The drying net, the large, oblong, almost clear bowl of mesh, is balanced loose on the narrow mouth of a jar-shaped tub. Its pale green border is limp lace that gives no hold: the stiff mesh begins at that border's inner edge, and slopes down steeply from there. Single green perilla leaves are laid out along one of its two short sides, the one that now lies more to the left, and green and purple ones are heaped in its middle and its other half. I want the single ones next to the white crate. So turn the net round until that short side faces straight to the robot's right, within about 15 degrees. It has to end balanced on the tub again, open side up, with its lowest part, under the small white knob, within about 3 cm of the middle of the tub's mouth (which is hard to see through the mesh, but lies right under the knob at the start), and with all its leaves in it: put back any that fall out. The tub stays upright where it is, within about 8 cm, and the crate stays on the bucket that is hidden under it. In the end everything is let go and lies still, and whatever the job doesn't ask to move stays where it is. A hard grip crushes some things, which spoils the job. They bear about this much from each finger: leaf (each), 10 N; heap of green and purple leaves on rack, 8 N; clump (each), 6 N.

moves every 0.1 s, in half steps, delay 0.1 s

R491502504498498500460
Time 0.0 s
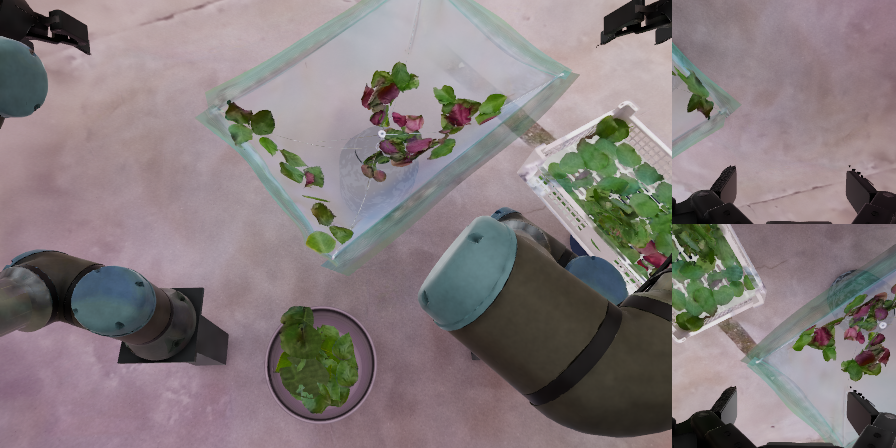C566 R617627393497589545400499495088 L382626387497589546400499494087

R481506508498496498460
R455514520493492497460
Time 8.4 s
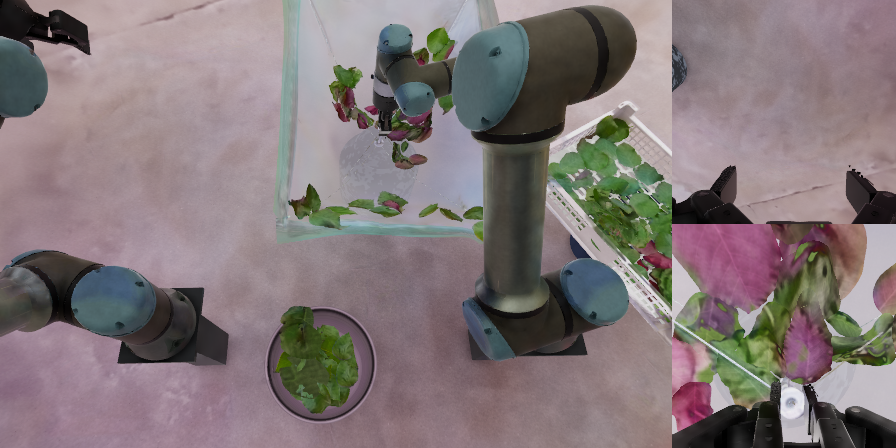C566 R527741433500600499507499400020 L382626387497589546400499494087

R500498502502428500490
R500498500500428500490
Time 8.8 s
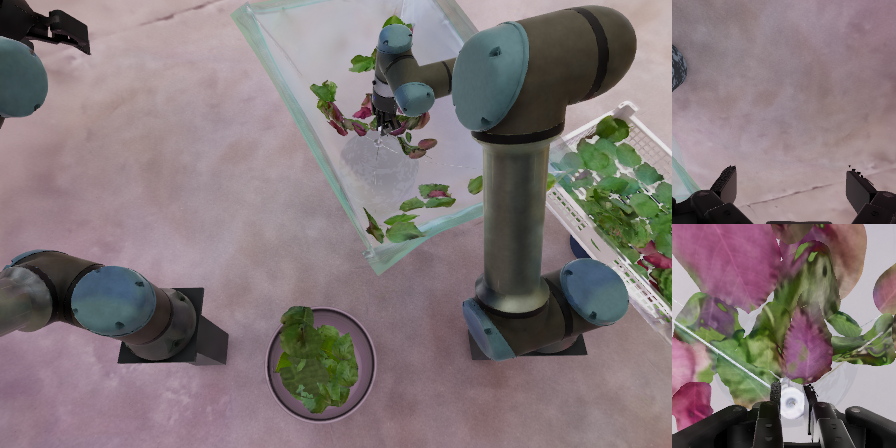C566 R527741433500600500550500413020 L382626387497589546400499494087

R500500500500430500490
R502500500500430500490
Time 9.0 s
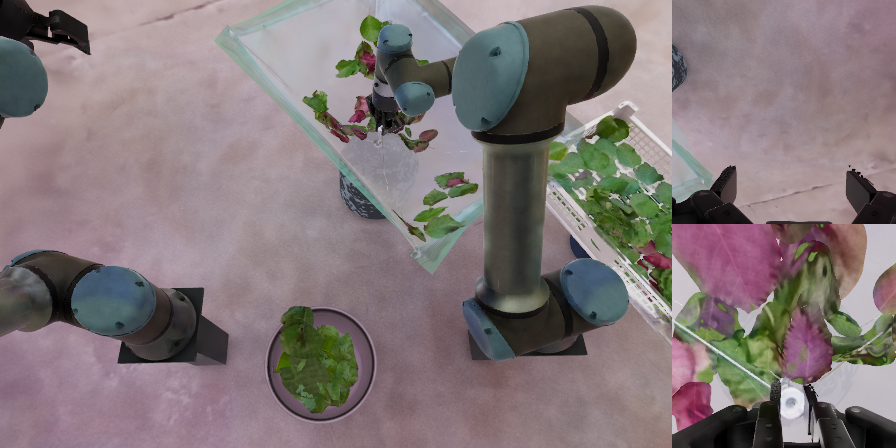C566 R527741433500600500568500427020 L382626387497589546400499494087

R502500500500430500490
R500500502500430500490
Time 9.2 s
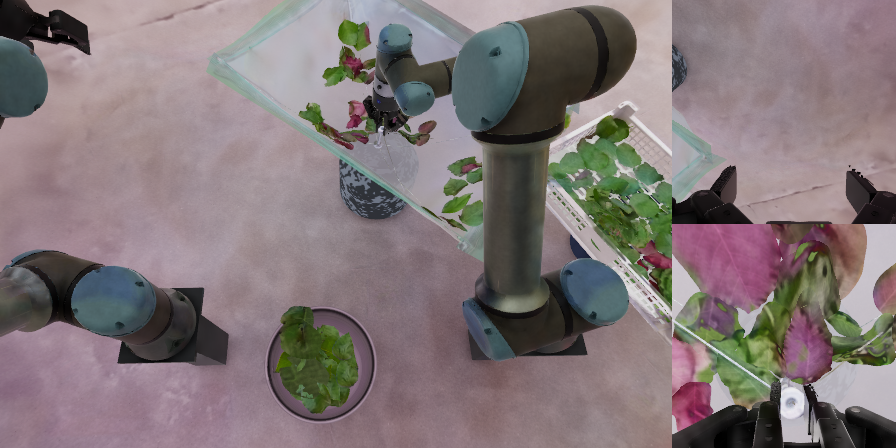C566 R527741433500600500582500443020 L382626387497589546400499494087

R500500500500436500490
R500500500500444500490
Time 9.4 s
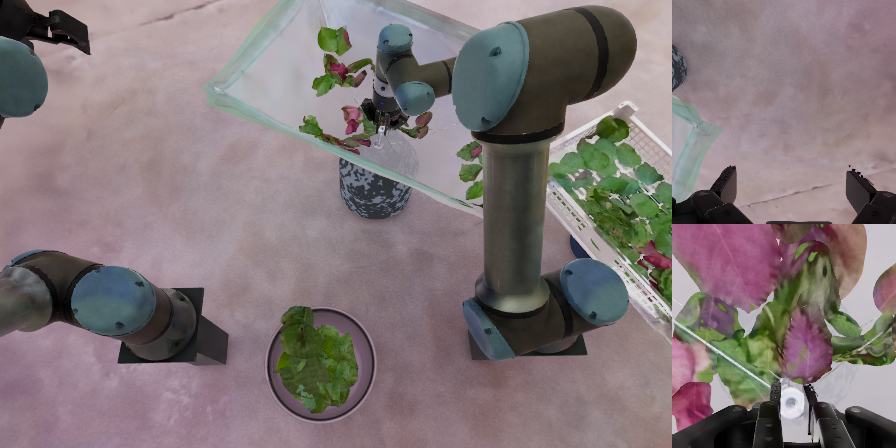C566 R527741433500600500593500463020 L382626387497589546400499494087

R502504500500456500490
R502508500500466500490
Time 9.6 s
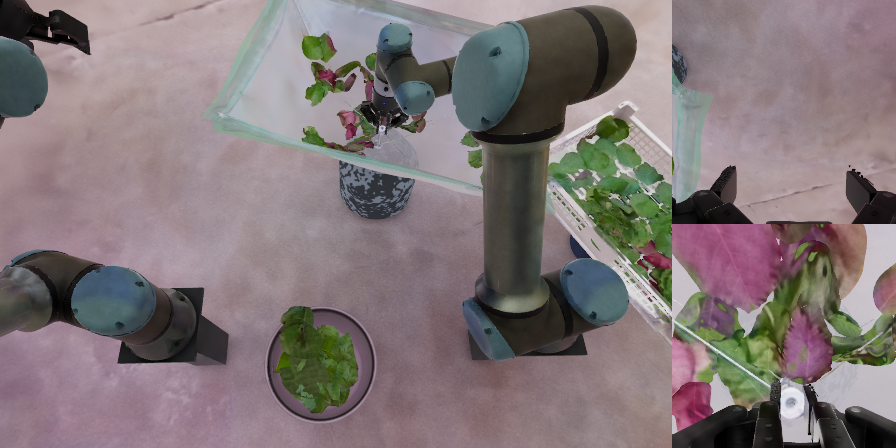C566 R527741433500600500598500479020 L382626387497589546400499494087

R500510500500482500490
R502510500500490500490
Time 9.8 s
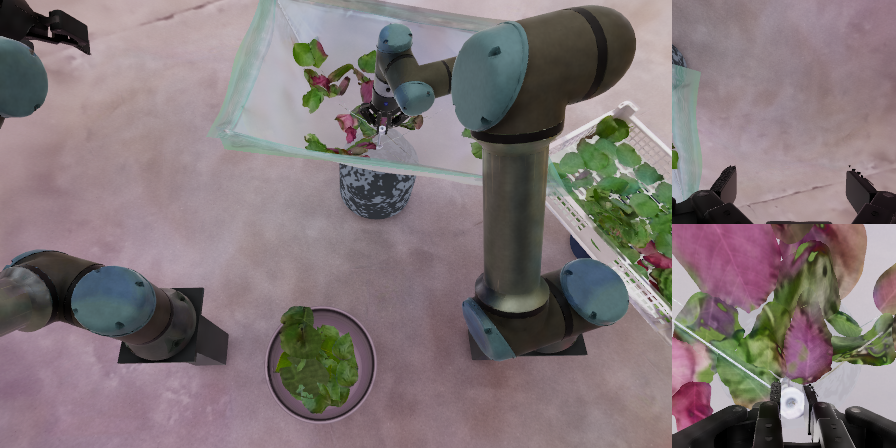C566 R527741434500600500599500489020 L382626387497589546400499494087

R502510498
R502510498500496500490
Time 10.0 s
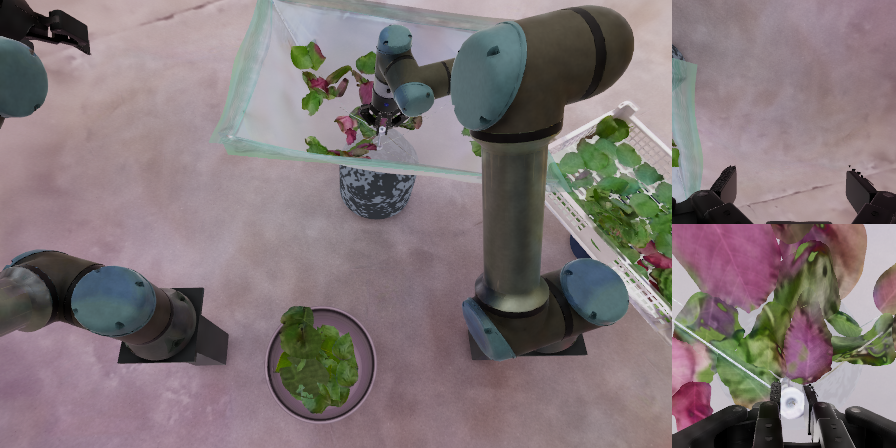C566 R527742434500600500600500492020 L382626387497589546400499494087

R502510498
R500510500500496500490
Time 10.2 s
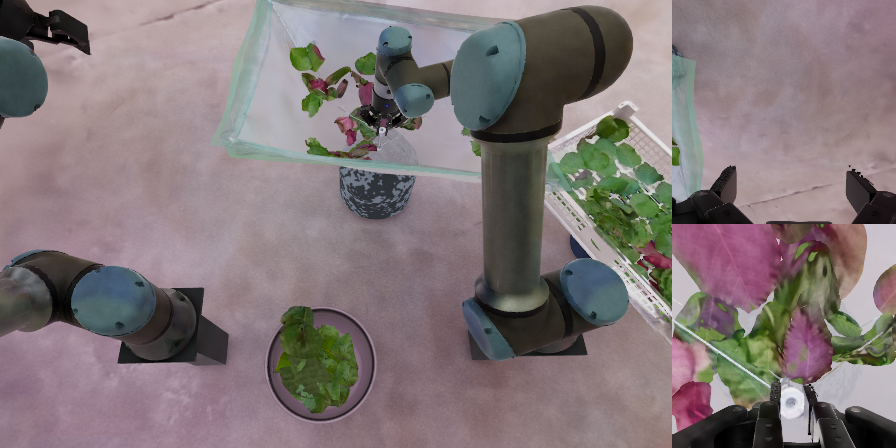C566 R527743433500600500600500492020 L382626387497589546400499494087

R500508500
R500508500
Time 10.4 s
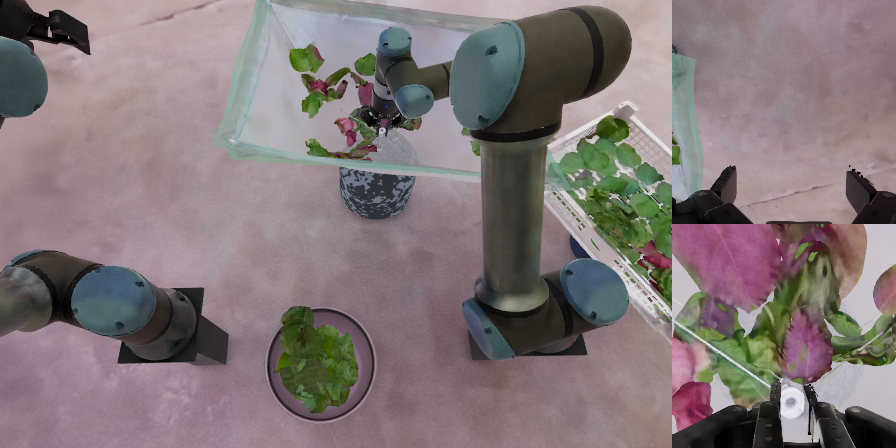C566 R527743433500600500600500493020 L382626387497589546400499494087

R500506500
R502506500
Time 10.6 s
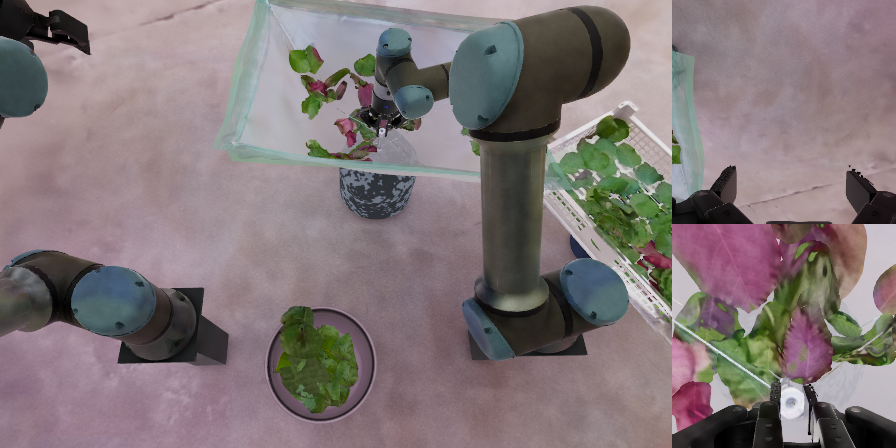C566 R527744433500600500600500494020 L382626387497589546400499494087

R502506500
R500508498
